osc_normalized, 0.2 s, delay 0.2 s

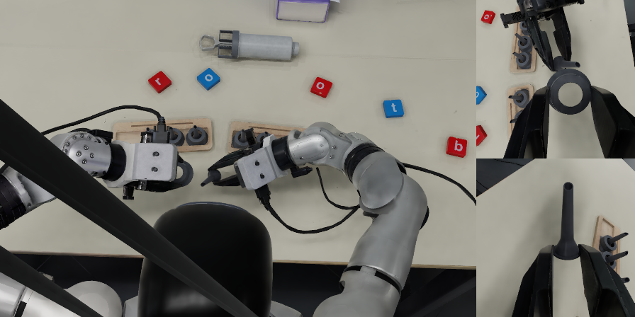R 279 27 80, -18 87 -46, 77 42 49, 20. L 249 84 151, 19 -68 -71, -96 1 -27, 31. Camera -77 -31 955, 40 3 -91, 7 -100 0

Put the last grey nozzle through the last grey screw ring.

[0.003, -0.001, -0.002, 0.034, 0.099, -0.093, 0.76, 0.013, -0.035, 0.011, -0.021, -0.018, 0.004, 0.51]
